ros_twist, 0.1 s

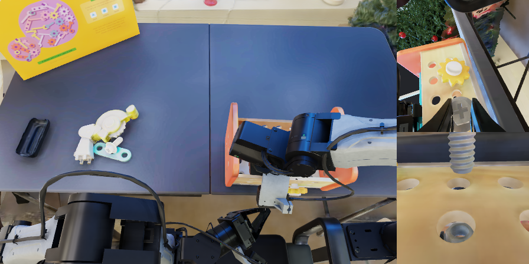R 175 -121 73, 38 -4 -92, 8 100 -1, 32. L 64 -105 31, 48 -87 -8, 22 21 -95, 20. Camera -71 52 670, 48 -3 -88, -4 -100 1

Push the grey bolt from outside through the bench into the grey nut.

right_twist: {linear: {x: 0.000, y: 0.000, z: 0.000}, angular: {x: 0.00, y: 0.00, z: 0.00}}
right_gripper: {position: 0.021}
left_twist: {linear: {x: 0.006, y: -0.004, z: -0.003}, angular: {x: 0.00, y: 0.00, z: 0.00}}
left_gripper: {position: 0.000}
